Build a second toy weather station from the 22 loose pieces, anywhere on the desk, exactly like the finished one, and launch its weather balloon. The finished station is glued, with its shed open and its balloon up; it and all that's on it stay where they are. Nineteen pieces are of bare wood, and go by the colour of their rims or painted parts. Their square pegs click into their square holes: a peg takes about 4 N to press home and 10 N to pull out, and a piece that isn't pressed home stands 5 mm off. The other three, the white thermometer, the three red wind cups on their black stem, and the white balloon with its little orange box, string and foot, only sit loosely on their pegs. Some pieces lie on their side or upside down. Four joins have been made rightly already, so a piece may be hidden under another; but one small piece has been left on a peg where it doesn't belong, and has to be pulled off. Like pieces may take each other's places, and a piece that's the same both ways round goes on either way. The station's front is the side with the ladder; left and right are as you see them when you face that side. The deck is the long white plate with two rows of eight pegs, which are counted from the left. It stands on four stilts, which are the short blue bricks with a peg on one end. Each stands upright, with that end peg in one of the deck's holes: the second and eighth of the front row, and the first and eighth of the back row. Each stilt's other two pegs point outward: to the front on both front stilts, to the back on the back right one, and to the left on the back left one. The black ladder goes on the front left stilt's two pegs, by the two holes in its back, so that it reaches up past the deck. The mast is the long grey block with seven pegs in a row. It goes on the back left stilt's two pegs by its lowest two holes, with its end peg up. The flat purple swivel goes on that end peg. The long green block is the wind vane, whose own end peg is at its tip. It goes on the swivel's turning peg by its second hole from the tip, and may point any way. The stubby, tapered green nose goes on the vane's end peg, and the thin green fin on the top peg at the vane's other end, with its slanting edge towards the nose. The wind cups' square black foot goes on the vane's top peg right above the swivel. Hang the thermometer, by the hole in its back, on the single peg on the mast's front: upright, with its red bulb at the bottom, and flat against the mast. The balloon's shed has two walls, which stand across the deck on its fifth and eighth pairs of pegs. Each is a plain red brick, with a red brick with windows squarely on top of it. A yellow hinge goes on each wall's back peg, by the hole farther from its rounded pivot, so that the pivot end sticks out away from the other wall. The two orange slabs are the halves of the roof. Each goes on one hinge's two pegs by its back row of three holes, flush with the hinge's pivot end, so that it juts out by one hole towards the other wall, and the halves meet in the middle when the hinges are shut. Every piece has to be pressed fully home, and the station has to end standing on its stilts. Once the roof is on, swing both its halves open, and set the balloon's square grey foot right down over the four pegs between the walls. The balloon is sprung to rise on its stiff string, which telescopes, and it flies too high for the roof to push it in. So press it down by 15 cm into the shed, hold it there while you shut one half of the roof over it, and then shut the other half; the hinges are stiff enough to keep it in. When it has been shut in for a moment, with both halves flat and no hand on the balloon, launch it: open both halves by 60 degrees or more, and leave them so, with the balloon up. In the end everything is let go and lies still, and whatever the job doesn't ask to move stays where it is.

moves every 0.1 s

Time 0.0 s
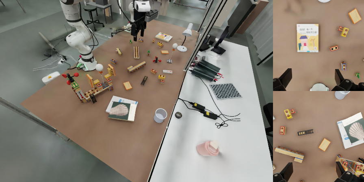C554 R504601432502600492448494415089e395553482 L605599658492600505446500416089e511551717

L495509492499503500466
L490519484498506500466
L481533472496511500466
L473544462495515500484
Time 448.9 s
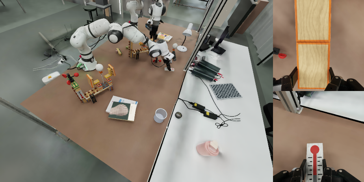C554 R602705480551586495491500400036e457615487 L552674566499600500461500592064e518568677

R491500501
R491501501
R492500501
R492500501
R492499501
R492499501
R492499501
R492500501
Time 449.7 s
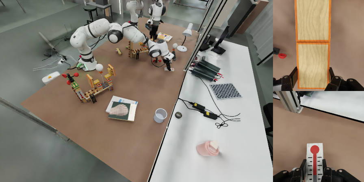C554 R602705480551586495491500400036e457615487 L552674566499600500461500592064e518568677

R492500501
R493500501
R494500500
R494500500
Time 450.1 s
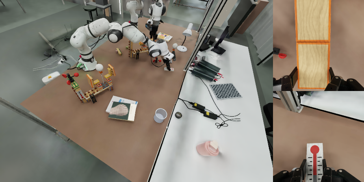C554 R601705480550586495491500400036e456614487 L552673566499600500461500592064e518568677

R495500500
R495500500
R495500500
R495501500
R495501500
R495501500
R495500500
R495500500
R496500500
R496500500
R497500500
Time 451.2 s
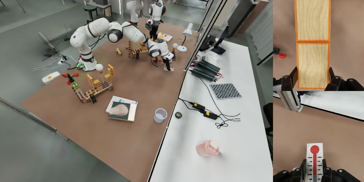C554 R600705480550587495491500400036e456614487 L552673566499600500461500592064e518568677

R497500500
R497500500
R497500500
R497500500
R497500500
R497500500
R498499500
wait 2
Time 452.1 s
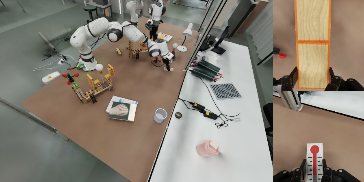C554 R600705480549587495491500400036e456613487 L552673566499600500461500592064e518568677

hold
hold
hold
R497487501504501501490
R493474503508503504490
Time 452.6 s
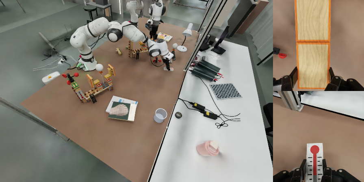C554 R600704481549587496490501400036e456611486 L552673566499600500461500592064e518568677

R486453505513506508490
R480438507517508512490
R472425511521510515490
R467421515523512517490
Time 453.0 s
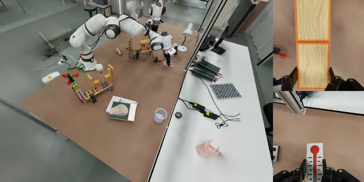C554 R594686483539592507481516403036e452602483 L552673566499600500461500592064e518568677

R455430521524513519490
R446442526525514521490
R435463532524514522490
R427479535523514522490
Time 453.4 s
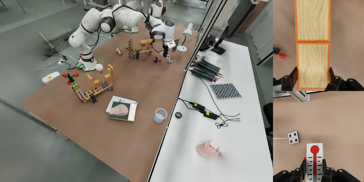C554 R578667491521594526462532413036e445588480 L552673566499600500461500592064e518568677

R421492537521514522490
R416497537520513522490
R413499537518513523490
R413498536517513523490
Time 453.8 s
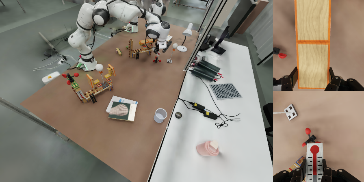C554 R555667503504590543444537426036e436577479 L552673566499600500461500592064e518568677

R414496535517513523490
R416495535516513523490
R417494535515512523490
R419494535515512523490
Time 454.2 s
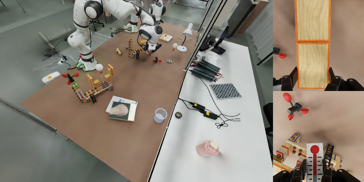C554 R528667514487581556427531439036e426568480 L552673566499600500461500592064e518568677

R421496535515512524490
R423499534515512525490
R433515530514512527490
R443529527514511527490
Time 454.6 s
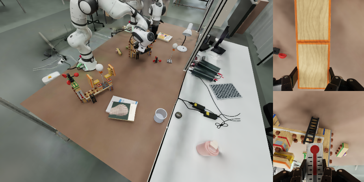C554 R503670525472568568415515450036e420563481 L552673566499600500461500592064e518568677

R463540521512510524490
R480545516511508521490
R494534519509506515490
R502522523508505510490
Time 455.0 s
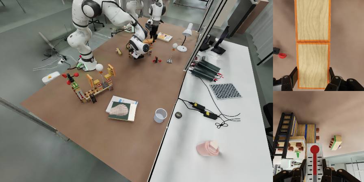C554 R490683530463556574410500456036e425566479 L552673566499600500461500592064e518568677

R509508519506504505490
R513499512504503501490
R516495506502503499490
R517494503502503499490
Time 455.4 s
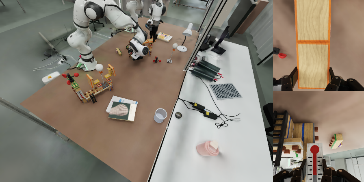C554 R489686533461552576410498456036e427569478 L552673566499600500461500592064e518568677

R517494502502503499490
R517494502502503499490
R517494502502503499490
R517494502502503499490
R517494502502503499490
R515496501501503499490
R511498501
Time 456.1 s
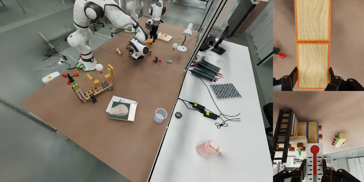C554 R492684534464552577409499458036e427569478 L552673566499600500461500592064e518568677

R507500500
R504502500
R503502500
R503503500
R503503500
R503503500
R503503500
R503503500
R503503500
R503503500
R502502500
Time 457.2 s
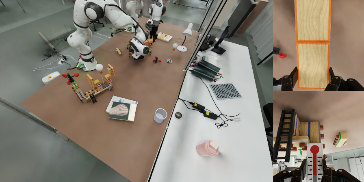C554 R493684534464552578409499459036e428569478 L552673566499600500461500592064e518568677

R501501500
hold
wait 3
R498500502501500499490
R497499504501502499490
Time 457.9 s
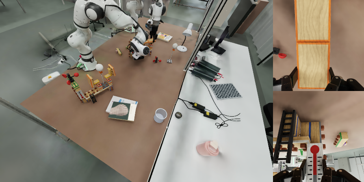C554 R494684534465551578409499459036e428569478 L552673566499600500461500592064e518568677

R496500505
R495501505
R493501504
R493501504
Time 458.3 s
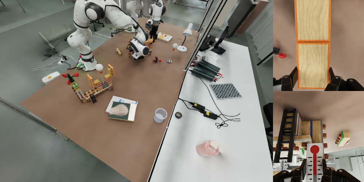C554 R494684535466550579408499461036e428569478 L552673566499600500461500592064e518568677

R493501504
R493501503
R493500503
R493500502
R493500502
R493500502
R493500502
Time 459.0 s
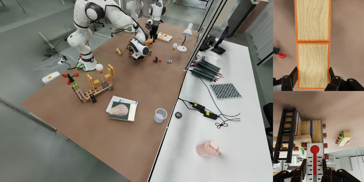C554 R494685536466550579408499461036e428569478 L552673566499600500461500592064e518568677

R493499502
R495498501
R497497500
R497497501
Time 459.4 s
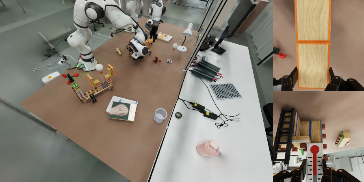C554 R493685537466551579408499461036e428569479 L552673566499600500461500592064e518568677

R497497501
R497498501
R497498501
R497498501
R496498501
R496498501
R496498500
R496497500
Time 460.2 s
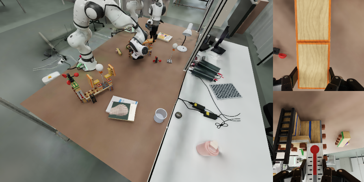C554 R492685537466551579408500461036e427569479 L552673566499600500461500592064e518568677

R496497500
R497496501
R498496501
R499497501
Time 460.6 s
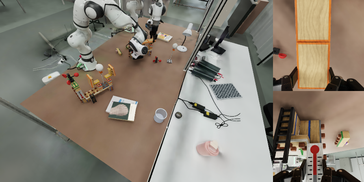C554 R492685537466551579408500461036e427568479 L552673566499600500461500592064e518568677

R500497501
R500498501
R500499501
R500499502
R500500502
R500500503
R499500503
R499500503
R498500504
R498499504
R498499505
R498499506
R498500506
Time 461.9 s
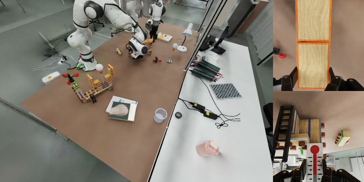C554 R491684538466551579408500461036e426568479 L552673566499600500461500592064e518568677

R497500506
R497501507
R498501505
R499501503
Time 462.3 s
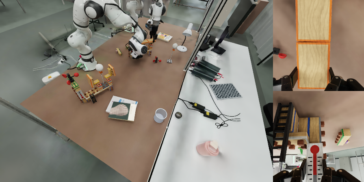C554 R490684540466550579408500460036e426568480 L552673566499600500461500592064e518568677

hold
hold
hold
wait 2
L500500500501500500514
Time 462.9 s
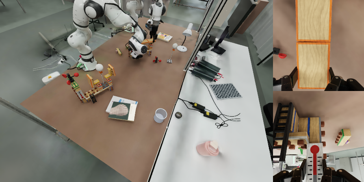C554 R490684540466551579408500461036e426567480 L552673566499600500461500592064e518568677

L500500500501500500513
L500500500501500500513
L500500500501500500508
hold
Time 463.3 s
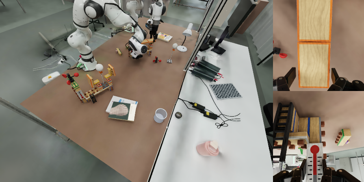C554 R490684540466551579408500461036e426567480 L552673566499600499461500592076e518568678

L500503500
L500503500
L500503500
L500503499
L500503499
L500503499
R500500500 L500494499
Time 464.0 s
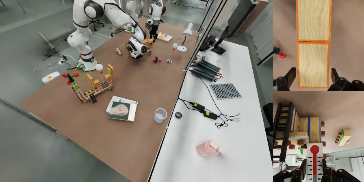C554 R490684540466551579408500461036e426567480 L552673567499600500461500592076e518568678

L501484499
R500500500500500500514 L501484499
R500500500500500500513 L501487499
R500500500500500500513 L501493499
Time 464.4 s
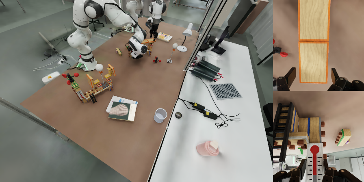C554 R490685540466551579408500461046e426567480 L552669567499600500461500592076e518567678

R500500499500500500507
R501497498
R502496497
R502496496
R502496496
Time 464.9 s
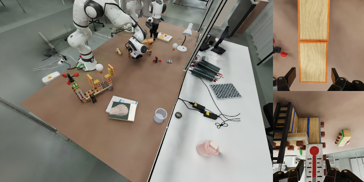C554 R490685541466552579408500460049e426567481 L552669567499600500461499592076e518567679

R502496496
R502496496 L500501498
R502496496 L500501498
R506491489 L500491498
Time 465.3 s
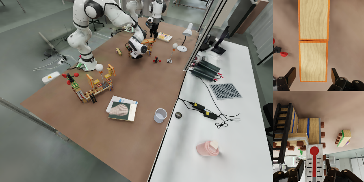C554 R490685540466552579408500461049e426567480 L552668567499600501461499592076e518567679

R508486482 L500481499
R510477477 L500468498
R510472474 L500459499
R507459477497498500517 L499459500
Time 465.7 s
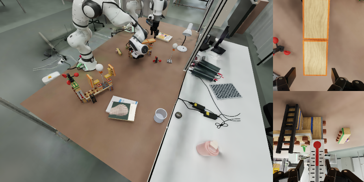C554 R494679534469550581407502462050e424566479 L552660566499600501460499592076e517566679

R504447482494498500517 L499462501
R500433489492498500516 L499476502
R496422494490498500500 L499488501
R493418496489498499500 L499498501
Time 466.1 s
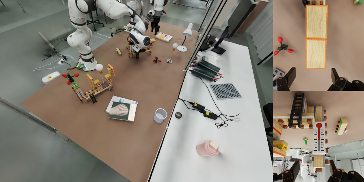C554 R496659532469554578408503462066e414560482 L553652566499600501460499592076e517565681

R491418497489498499500
R482423501488498499500 L499502501
R473428506488499499500 L499502501
R456446514488499498500 L499502501
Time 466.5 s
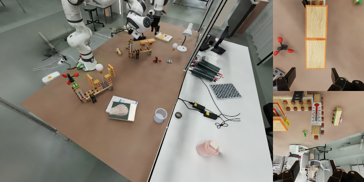C554 R491634533470561574408503460066e398553488 L552652566499600501460499592076e517565681

R441461521487499498500
R428489526487500498500
R421509529487501498500
R428536526488501498500
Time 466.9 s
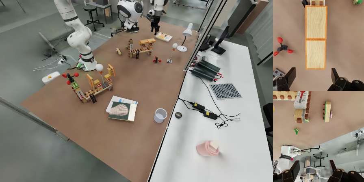C554 R473627541470569565410501457066e379551497 L552652566499600501461499592076e517565681

R440554522488503497500
R458570515490503496500
R472578510491503496500
R484582505492501496500
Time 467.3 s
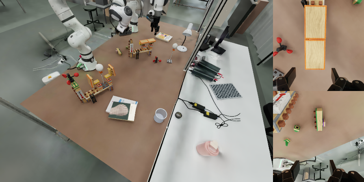C554 R459648546474578557409500458066e366552503 L552652567499600501461499592076e517565681

R492582503493500497500
R497581503494500497500
R501581505495499498500
R503581506496499499500
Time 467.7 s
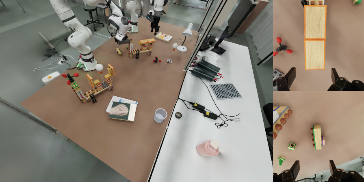C554 R457673544479584550409501460066e371551503 L552652567499600501461499592076e517565681

R503580508497498499500
R503573510498498500500
R503567512498498500500
R502554515
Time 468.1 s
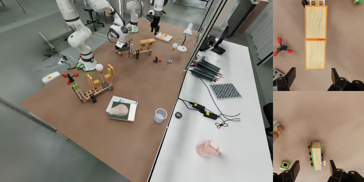C554 R457695543480587545409500459066e388551500 L552652566499600501461499592076e517565681

R501544518
R501527517
R504513516
R506503514
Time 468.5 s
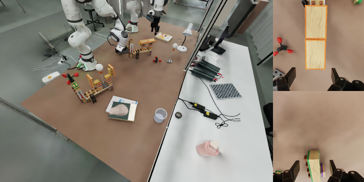C554 R456704544479587544409499458066e399553497 L552652566499600500461499592076e517565681

R507499513
R506498512
R505499512
R505499512
R504499511
R504499511
R504499511
R504499511
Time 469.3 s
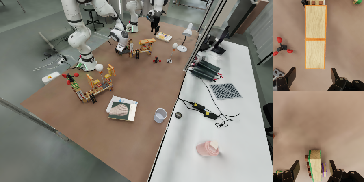C554 R457704545479587545409499458066e399553497 L552652567499600500461499592076e516565681

R504499511
R504500510
R503501508
R502502505
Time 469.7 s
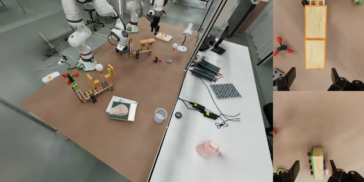C554 R457703547479587545409500458066e399554497 L552652567499600500461499592076e516565681

R501502503
R501502502
R501502501
R501502501
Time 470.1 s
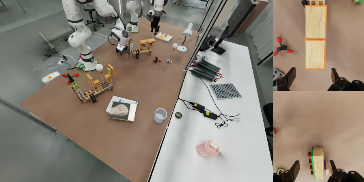C554 R457703547479587545409500458066e400554497 L552652567499600500461499592076e516565681

hold
hold
hold
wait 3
R499507504
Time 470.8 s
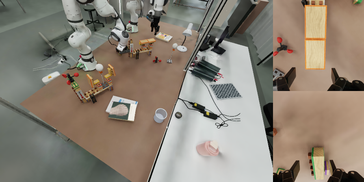C554 R458704548479587546409500458066e401554497 L552652567499600500461499592076e516565681

R497514507
R495521511
R493525513
R494524512
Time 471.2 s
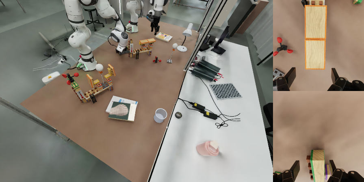C554 R456709550480587545409501458066e406556497 L552652567499600500461499592076e516565681

R495521511
R498515508
R499511507
R500506505
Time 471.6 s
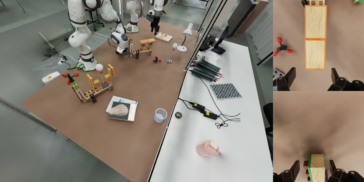C554 R455714553479587546409500458066e413559496 L552652567499600500461499592076e516565681

R500503503
hold
hold
R500499500499500500460
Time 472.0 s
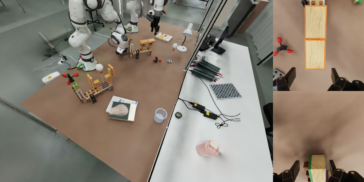C554 R455715553479586546409500458065e414559496 L552652567499600500461499592076e516565681

R500499500499500500460
R500499500499500500460
R500499500499500500460
R499499499499500500460
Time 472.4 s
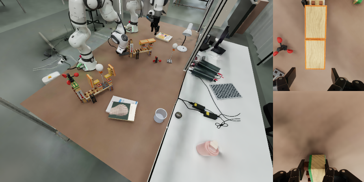C554 R455715554479586546409500458044e414559496 L552652567499600500461499592076e516565681

R499499499499500500460
R499499499499501500460
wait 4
R499495499
R499490498
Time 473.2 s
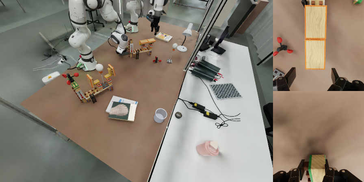C554 R455715554479587545409500458044e414559496 L552652567499600500461499592076e516565681

R499483498
R499477498
R498471498
R497469497
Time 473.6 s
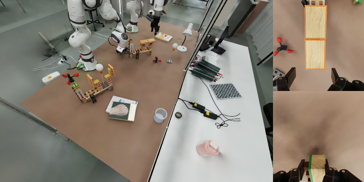C554 R456711555480586546409500459044e410558497 L552652567499600500461499592076e516565681

R495473495
R493478493
R492485492
R492490492
